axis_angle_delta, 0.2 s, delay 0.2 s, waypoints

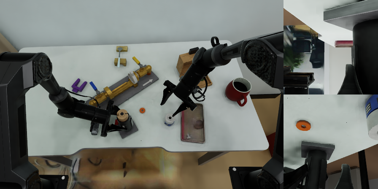R 270 -94 107, -36 49 -79, -77 -64 -4, 57. L 236 86 60, -13 -88 -46, 99 -13 -1, 50. Camera -10 0 728, 48 2 -87, -3 -100 -3

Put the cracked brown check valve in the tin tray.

right position: -1.8 10.6 6.4; rotation: 0.18 0.21 -0.96 16.0; gripper: 5.8
left gripper: 1.0
